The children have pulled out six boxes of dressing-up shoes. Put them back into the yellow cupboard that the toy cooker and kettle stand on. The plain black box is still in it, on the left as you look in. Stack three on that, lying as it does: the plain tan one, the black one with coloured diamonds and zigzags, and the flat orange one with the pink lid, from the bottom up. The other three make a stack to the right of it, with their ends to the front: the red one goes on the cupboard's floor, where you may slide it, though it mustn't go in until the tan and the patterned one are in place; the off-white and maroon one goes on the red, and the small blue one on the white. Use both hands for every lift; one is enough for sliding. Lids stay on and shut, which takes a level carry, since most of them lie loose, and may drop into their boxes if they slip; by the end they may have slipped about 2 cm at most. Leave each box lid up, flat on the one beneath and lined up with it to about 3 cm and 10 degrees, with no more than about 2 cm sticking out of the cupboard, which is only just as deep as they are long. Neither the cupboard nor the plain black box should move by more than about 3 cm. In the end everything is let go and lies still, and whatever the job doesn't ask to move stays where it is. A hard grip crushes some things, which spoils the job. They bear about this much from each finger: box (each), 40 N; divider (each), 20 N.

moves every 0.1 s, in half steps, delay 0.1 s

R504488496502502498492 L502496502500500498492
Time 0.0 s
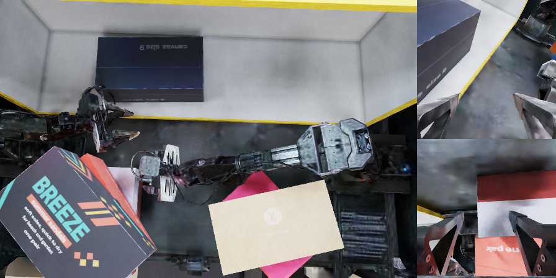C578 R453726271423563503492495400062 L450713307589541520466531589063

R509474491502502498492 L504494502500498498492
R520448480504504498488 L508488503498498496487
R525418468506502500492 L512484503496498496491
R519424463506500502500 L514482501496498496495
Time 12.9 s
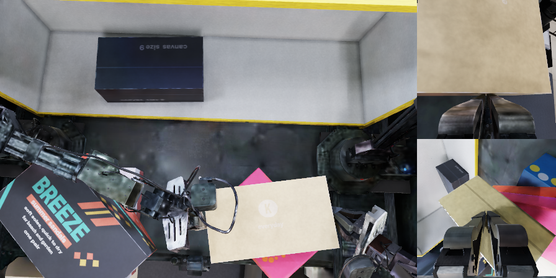C578 R570687247437556554507573432000 L500687238560575472492541591000

R496498500 L512500521
R496498500 L512500521
R496498500 L512500521
R496498500 L514498521
R488492503500502504500 L515486537500494496500
R477486506500504506500 L518476552500496494500
R465478515499508508500 L512468573500498494500
R454470520497510510500 L508466593501498492500
R447466532497514510500 L497470606500500494500
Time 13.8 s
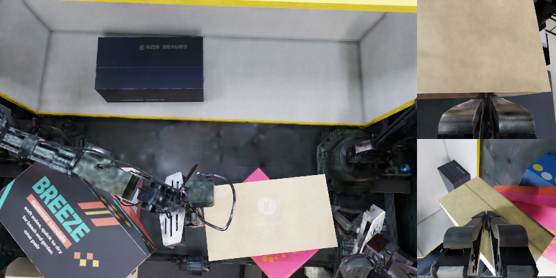C578 R568686248438556556506573432000 L498683241560574469497541591000

R443464537497516510500 L491476614498502496500
R438462543499518512500 L486484617498502498500
R436462545499518512500 L485488613498502498500
R434464547499516512500 L483492605498502500500
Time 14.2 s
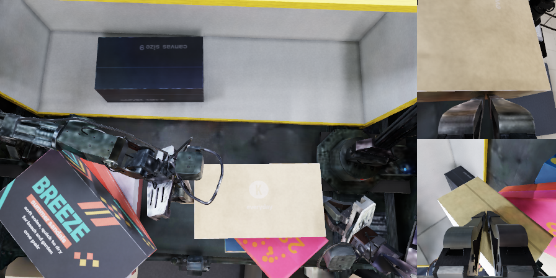C578 R562683254444556561500574432000 L492678254559573464506540591000

R432466549499516512500 L480494599496504500500
R428468548499514512500 L478498593496506500500
R426466550499512512500 L477500584494506502500
R425470552499512512500 L476504576494506502500
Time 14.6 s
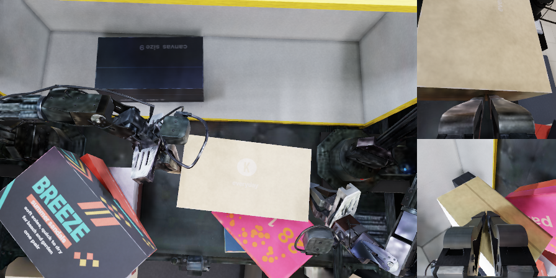C578 R555680262451557567494574433000 L485674270557573461513538591000

R423470552501512514500 L474508568492508503500
R421472554501510514500 L473508560492510501500
R419474556503508514500 L472508552490512503500
R441476539503504512500 L488508519488510503500
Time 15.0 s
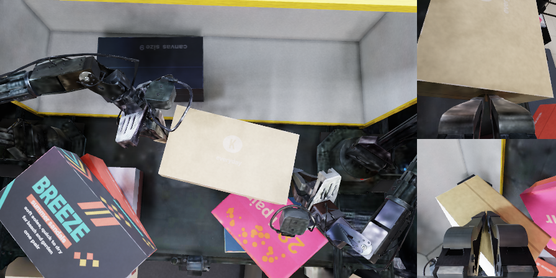C578 R545679271457557570488573433000 L477674288555574460517536592000

R440478541503504512500 L487508511486512501500
R434478547503504510500 L481508512486516499500
R443480539503504510500 L492506501486512499500
R442482545503504510500 L490506505486510501500
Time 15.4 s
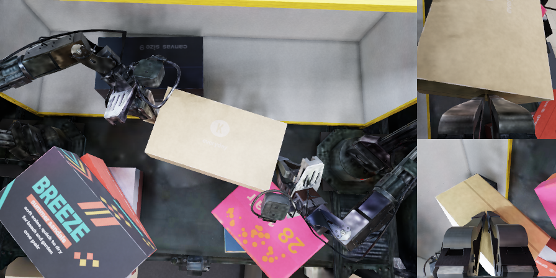C578 R538678277459557572485573434000 L471674298553574459520536591000

R436482551503502510500 L483504507486514499500
R444480546503500510500 L492502495484514499500
R444482550503500510500 L490502499484512497500
R437484555503498510500 L486504503484514497500
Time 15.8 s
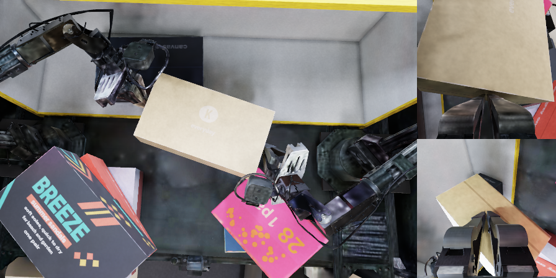C578 R532679284461557573483573434000 L465675307551575459521535591000

R446484548503498508500 L494504496484512497500
R444482552503496508500 L492504497484510495500
R439484555501494508500 L488504503484512495500
R446482548501496510500 L497502494484510495500
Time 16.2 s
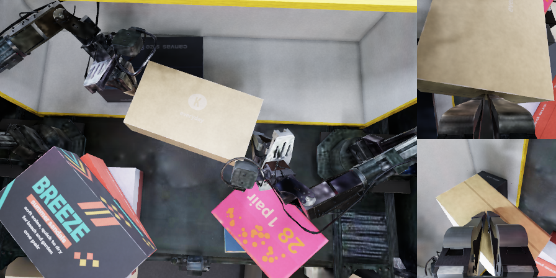C578 R525679293462557573483573434000 L458676315551576459522535591000

R446482550503494510500 L498502496482508495500
R439486553503490508500 L494504502484510495500
R448484544503490508500 L503504492482510495500
R446484546501488508500 L502504496483508493500
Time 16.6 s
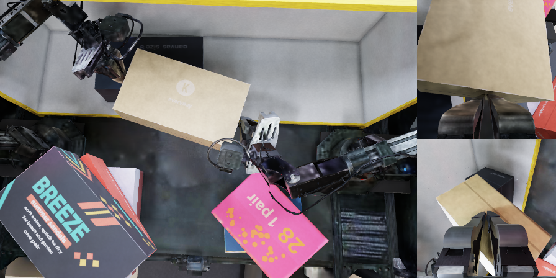C578 R519680302461557573484573434000 L451677323551576460520535591000

R440484549501486508500 L498506504485508493500
R447482538501488508500 L506502495485508491500
R445484538501486510500 L506504497485508493500
R438486541499482510500 L502506502485508491500
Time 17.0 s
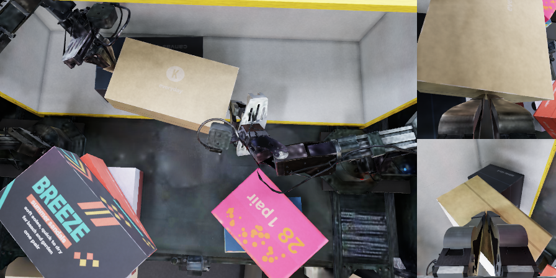C578 R513681312460557572485573434000 L445678330552576461518535592000

R445484530499484510500 L508504495485508491500
R443484529499484510500 L510506499487508491500
R435488531499480510500 L506506504487508491500
R442484517499482510500 L514504497487508491500
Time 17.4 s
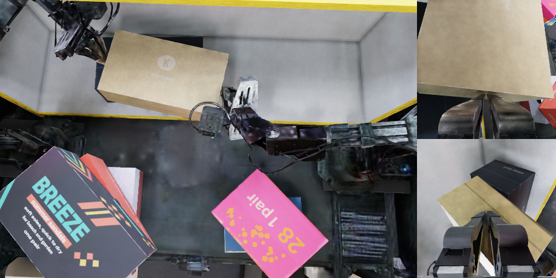C578 R508683322458557570488573433000 L438679337553576463515535592000

R440484521499480510500 L512504501487506491500
R432488524497476510500 L507506509487506489500
R439484511497480512500 L516504501489508489500
R435486511497480514500 L518506505489506489500
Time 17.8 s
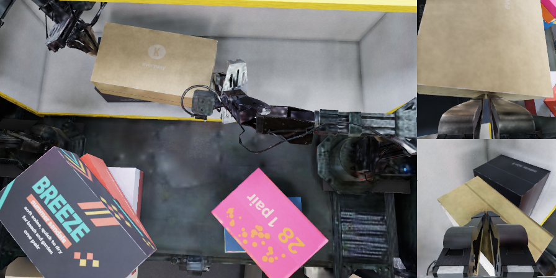C578 R503684332455557568491573433000 L432682342554576464510536593000

R429490514497476512500 L511508513489506489500
R436484503499478512500 L520504506489506487500
R434490499499478514500 L522512506491506487500
R428502500497476514500 L519524512491506487500
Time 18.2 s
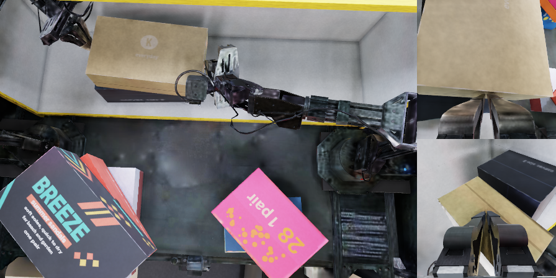C578 R498687341452558566494573432000 L427684348555576466507537593000

R430518494497478514500 L523538508491506487500
R438524479497480514500 L532546499489506487500
R447516462499482514500 L540540483489508489500
R454512450499482512500 L546530476489510489500
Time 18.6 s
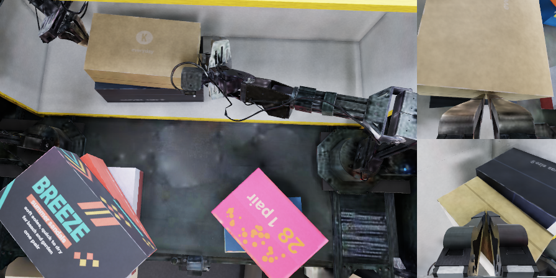C578 R494694349449557565495573432000 L423690354557576469504536593000

R457500442497482510500 L552518472489512487500
R461500441497482508500 L554512472487512487500
R474504454496486506500 L542510475489510491500
R485508465496492504500 L530514480488508495500
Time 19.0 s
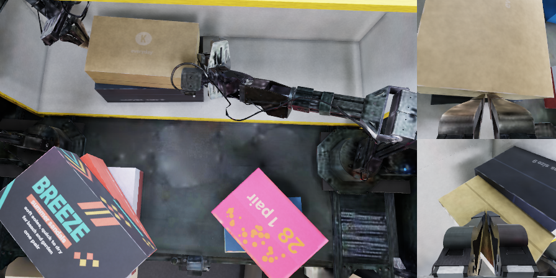C578 R493695349448555565494574433000 L422693354557577469503535593000

R496510472494496502500 L516516481488508497500
R506512478494498500500 L505518484490508499500
R510512481494498500500 L503518486488506499500
R514504479 L497512488488504499500
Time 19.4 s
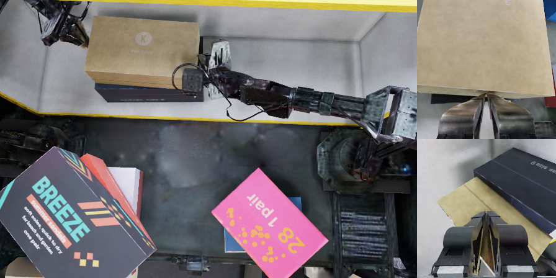C578 R494696349448556565495574432000 L422694354556577469504535594000

R518496481 L493508487488504499500
R520486482 L491506489490504497500
R514486481 L499504490490504497500
R513486483 L501502490490504497500
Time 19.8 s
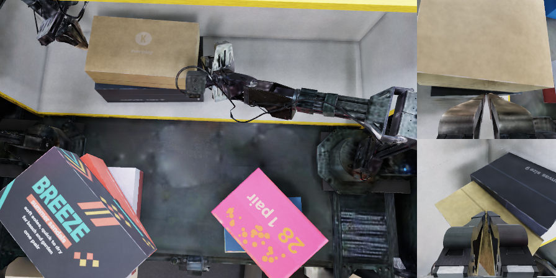C578 R496697348448557564496573432000 L419694354555577468504536593000

R515486485 L499498490492506497500
R517484485 L497498492492504497500
R515486485 L498496494492504495500
R509488487 L504496494494504496500
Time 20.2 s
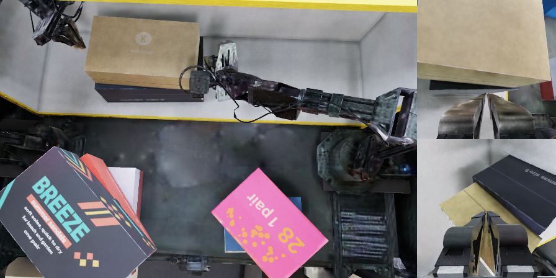C578 R498696348448557564496573432000 L417694353555577467503537593000

R505492486 L509500493494504496500
R503494488 L511500493494504496500
R503494488 L513500493494504496500
R505494488 L513500493494504496500
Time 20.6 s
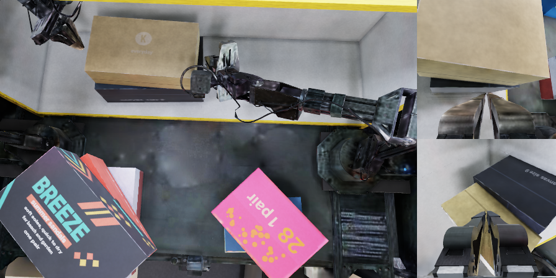C578 R498695347448557564496573432000 L416694353555577467503537593000

R503494490 L513500493494504496500
R501498492 L511502493494504498500
R498498494 L508504497
R498500496 L506502497
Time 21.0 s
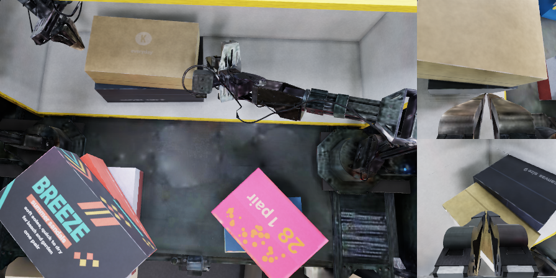C578 R499694347447557563495572431000 L416693353555576465504539592000

L506500498
hold
hold
hold
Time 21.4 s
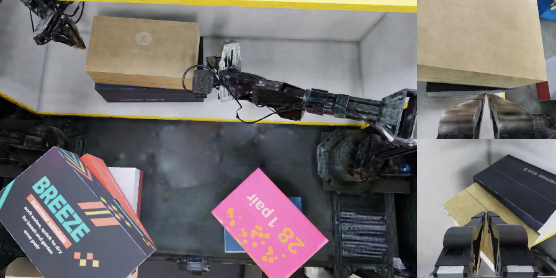C578 R499694347447557563495572431000 L417693353555575464505540592000

hold
R501494492498500502500 L494494496502502502500
R505486484496502504500 L489488491
R501482464489506509500 L484482479503508508500
R494482445483506513500 L483478466507512511500
R486486429477508516500 L486478455509514515500
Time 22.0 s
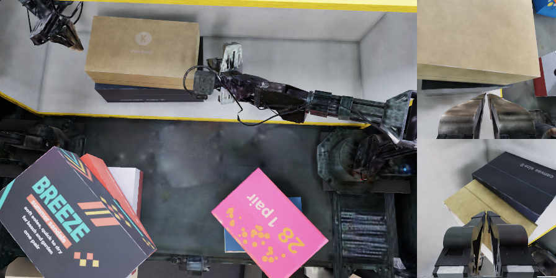C578 R499692343447558562491569428000 L416692351552577463507540592000

R480484420474510520500 L488480447511516515500
R483486436478508518500 L492488453507514513500
R479482436478508518500 L492492451505514512500
R479482432476510518500 L492494447505514514500
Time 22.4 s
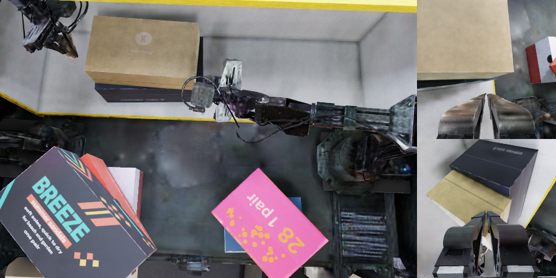C578 R497691330444561556481557420000 L414688343543582463514535593000

R477482432479508516500 L494494449505514512500
R478482428479506516500 L494492447505514512500
R478482426477506516500 L494492445505512512500
R478482428477508516500 L496494446505514510500
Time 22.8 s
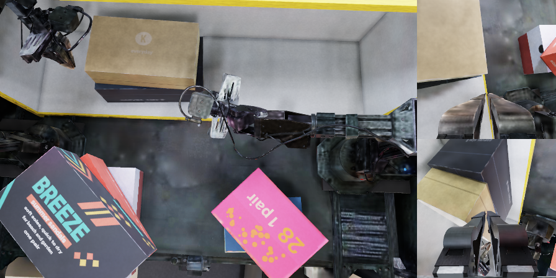C578 R494690318441563550473543414000 L414686335534586463520532593000

R478480426477508516500 L498494446503514508500
R476480422477506516500 L499494444503514508500
R478484420477506516500 L501492444503514508500
R477486418477506514500 L499492444503516508500
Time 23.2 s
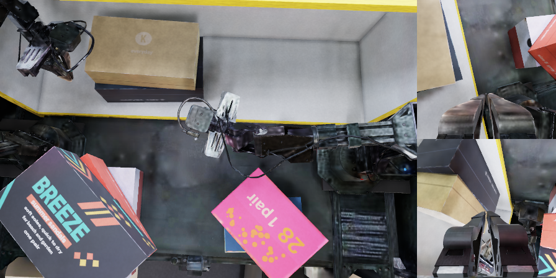C578 R491688304437564544465527410000 L415683325527589463527530592000

R477486418477506514500 L499494444503516508500
R477488418477506512500 L497496442503514506500
R482492446487502507500 L497500462500508506500
R484494447487502507500 L495500463500510504500
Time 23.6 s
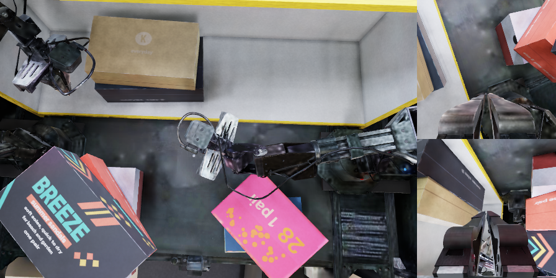C578 R488686290433565537460511409000 L416681316521591464535528590000

R483492436481504510500 L495500459502510504500
R480490420477506512500 L496498450502514504500
R481490412477504512500 L494498447502516506500
R481488414477504512500 L492500449502516506500
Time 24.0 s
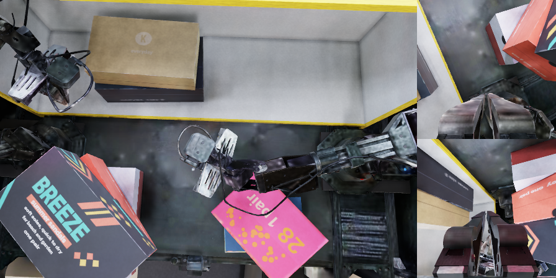C578 R486684278430565531457497410000 L416679308518591464541526587000

R481488416477504510500 L490500449502514504500
R486492447487502507500 L492504469500508504500
R486492445485502507500 L490504471500508504500
R485490435481504510500 L489504465500510504500
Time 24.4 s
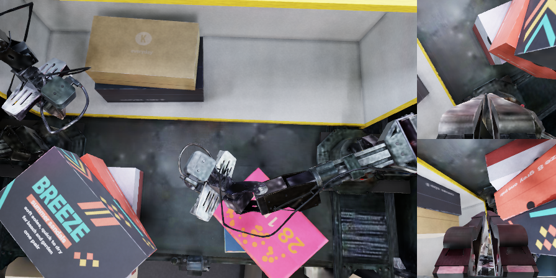C578 R484683266428564525456484412000 L415678300515592464548525584000

R483488418479504510500 L487502457502514502500
R483486412477504512500 L486502455502514500500
R481486412477504512500 L484502457502512498500
R482486420477504512500 L483502458500512498500
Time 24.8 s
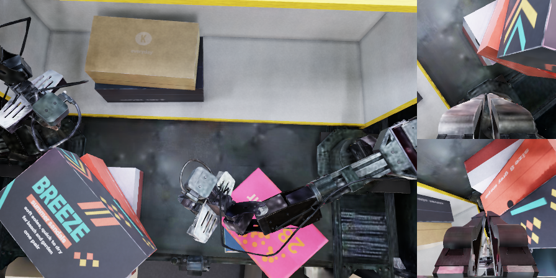C578 R483682252424563518454468417000 L413676293513593465556522580000

R480486420477504512500 L481502460500510496500
R476484420475506514500 L479502460500510496500
R478484428479504512500 L481502464500510496500
R476484426479504512500 L477500464499510492500
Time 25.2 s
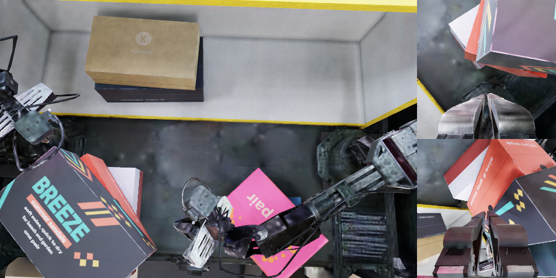C578 R480680238421560511453452426000 L409675285515593465563518576000

R470482425475506514500 L473500464499508490500
R473484438479504512500 L478502472499504492500
R469482437477504514500 L476502472497506490500
R459482434473508516500 L472502470497506486500
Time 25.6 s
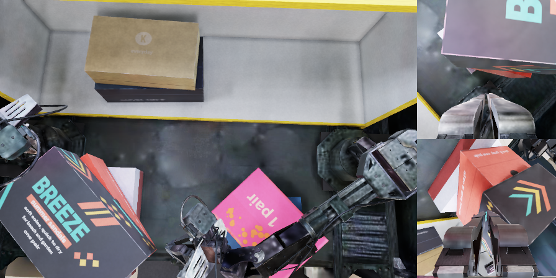C578 R476678226417556505454438437000 L404673279521591464568513572000

R466486449481506514500 L480504476497502490500
R464482449481504514500 L482504478497502492500
R460482449479504516500 L482504478495502492500
R463482457481504514500 L485504483497502492500
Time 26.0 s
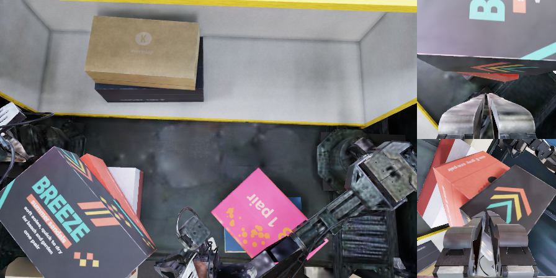C578 R470677217413550501456425450000 L399672274529588462571507570000

R467484461485504513500 L491506487496500496500
R469484467485504513500 L497508490
R472484472487502511500 L499508492496500502500
R476484478489502511500 L500508494
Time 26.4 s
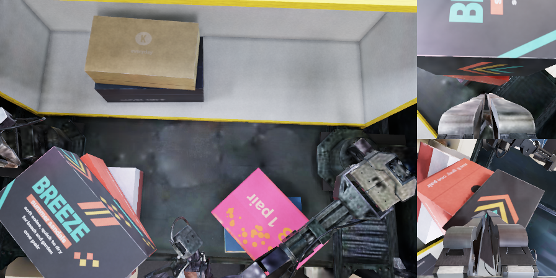C578 R465676211410544499460417461000 L396671271532586460573504568000

R480486480493500509500 L502508498498498502500
R485486487495500508500 L504510498
R487486487495500508500 L506510498
R487486487495500508500 L506510498
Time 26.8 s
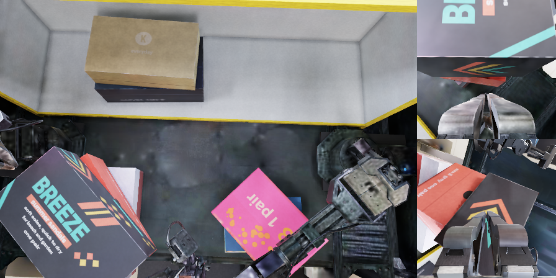C578 R462675208409541497462414466000 L395671270534585459574504568000

R485486485495500508500 L506508498
R485486485495500508500 L506510498
R491486487498500506500 L508510501500498504500
R495486494 L508510503
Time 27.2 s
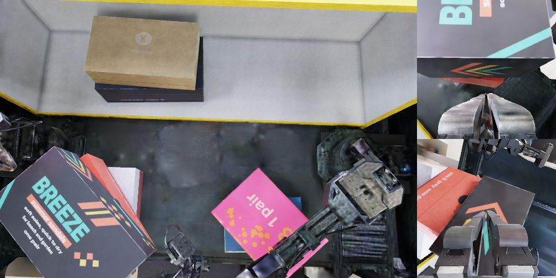C578 R460675207408539496464412470000 L394670269533584457574505567000

R496488496 L510510503502496504500
R498488498 L510510503502496506500
R498490498 L510510503502496506500
R498492498 L508508503
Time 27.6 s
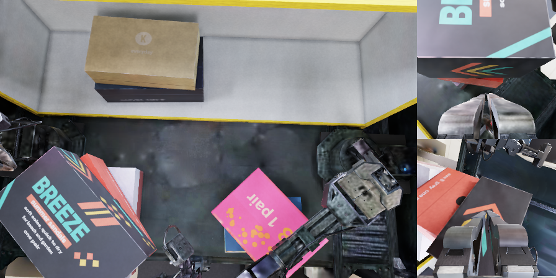C578 R459674206408538496465411470000 L394671269534584457574505567000

R500496498 L506506500
L504504500
hold
hold
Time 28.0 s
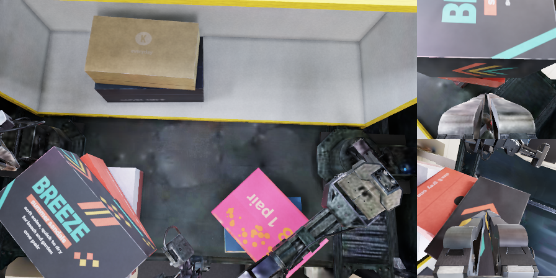C578 R459673206407537496465411470000 L395672269532585458573506568000

hold
hold
hold
hold
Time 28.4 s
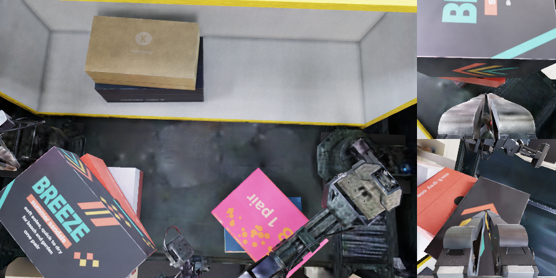C578 R459673206407537496465411470000 L395672269532585458573506568000

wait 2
R487504511 L511500487
R474510524 L519502486
R474510524 L516500477502506498500
R471510532 L518500475502506496500
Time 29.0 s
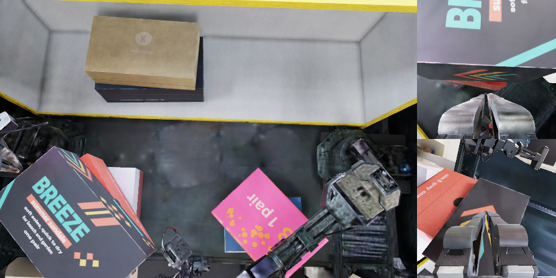C578 R458674206407537495466411469000 L397672268531585457571509570000

R471506530500502498500 L524498476502506494500
R471504536500504498500 L527498486502498494500
R472504544500508498500 L521496492
R474502546498508500500 L511494493
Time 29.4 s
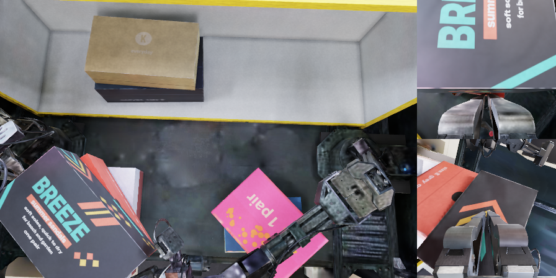C578 R454675209408538496465412468000 L400672264531585457573507568000

R476502552500510500500 L508492497498498496500
R473500560500512500500 L508492497
R473496564500512500500 L508492497
R478472572500510502500 L510482497
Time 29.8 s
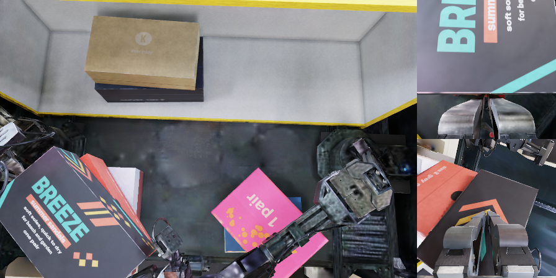C578 R454675209408538496465412469000 L400672263531585458573507568000

R481448581500510502500 L512472497496496496500
R496436600500506502500 L518462501496488496500
R508426619498502504500 L521456508497484494500
R519434636496498506500 L527456510497480494500
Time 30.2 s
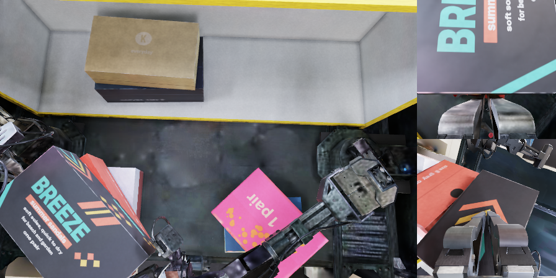C578 R456671211408539493465413466000 L401670263532585458571508570000

R524454644498496504500 L529460512498476494500
R509472629 L525468512497480494500
R509472631498506502500 L529464510497484492500
R515474636500504500500 L535458511495480490500
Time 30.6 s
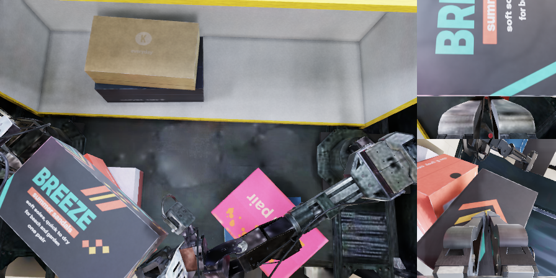C578 R465664218409538482471412463000 L404665265536585462564508577000

R523466640500504502500 L543452514493478487500
R520466642498506502500 L543452516493482487500
R518470642498508504500 L547454518493480487500
R516476642498510502500 L547456518493480487500
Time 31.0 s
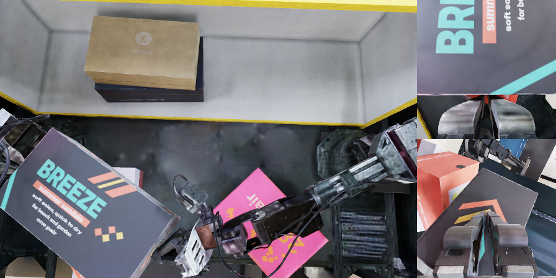C578 R473658227411537474475412460000 L409660267542583464556507582000

R512480641498514504500 L547458518493484489500
R510486643498516504500 L549460518495484488500
R511488639500516504500 L548464522495482490500
R511492639500516504500 L545466518495486490500
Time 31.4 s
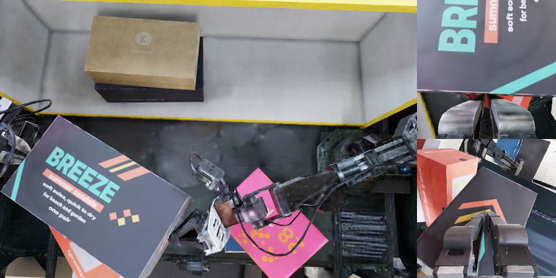C578 R482653235411534470480411458000 L415655271548581467548507587000

R511496639500518504500 L544468524495486490500
R509500637498518504500 L544470528495486490500
R509504637498520504500 L544472530495486490500
R507508635498522502500 L544472530495488492500
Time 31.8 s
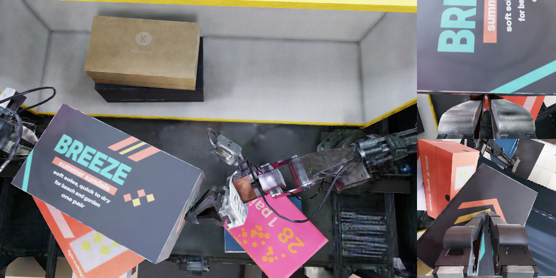C578 R490648245411531468485411457000 L420653276553579470541506591000

R505514635498522502500 L541474534495490492500
R503520635498522502500 L539476535495490490500
R501522637498524502500 L535478539495490490500
R501524633496524500500 L533478539495494490500
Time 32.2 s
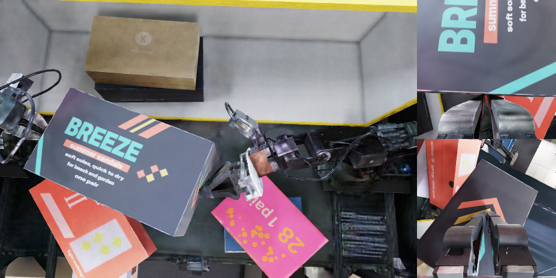C578 R496646257409527469488411456000 L425652283556579474535506594000

R497528632496524500500 L531478541493496489500
R495528634496524500500 L529478542495496488500
R493530636496524500500 L526480544495496488500
R491532636494522500500 L524480546495498488500
